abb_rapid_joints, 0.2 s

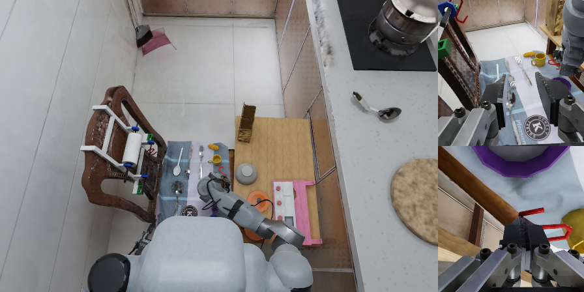R joints -39 77 -30 83 -95 0 -82, 457 -54 69, 47 -23 -86, 50 86 4, 4. L joints 152 -70 -34 -136 -6 -26 -3, 181 195 329, 91 -19 -37, -21 -98 0, 28. Camera 28 -34 1420, 41 2 -91, 5 -100 1
T_ROB_R: MoveAbsJ [-39.5,77.3,-29.8,83.3,-94.9,-0.3,-82.0], vmax, fine, tool0;
T_ROB_R: g_MoveTo 3.6;
T_ROB_L: MoveAbsJ [152.4,-69.7,-33.7,-135.6,-6.2,-25.9,-2.7], vmax, fine, tool0;
T_ROB_L: g_MoveTo 27.7;

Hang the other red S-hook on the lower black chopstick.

T_ROB_R: MoveAbsJ [-40.6,72.9,-28.0,92.3,-90.2,3.5,-78.3], vmax, fine, tool0;
T_ROB_R: g_MoveTo 0.0;
T_ROB_L: g_MoveTo 28.1;
